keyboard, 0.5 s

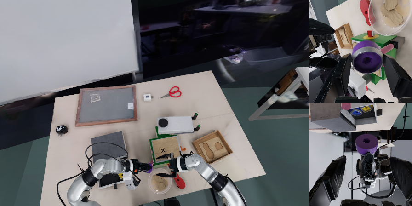R 26 850 159, -89 47 -1, 1 0 -100, 65. L -31 874 157, 72 69 6, -69 72 -1, 44. Camera 1067, 1 87 50, 100 -1 0

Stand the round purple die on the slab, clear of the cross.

R> a26 f17 L> x14
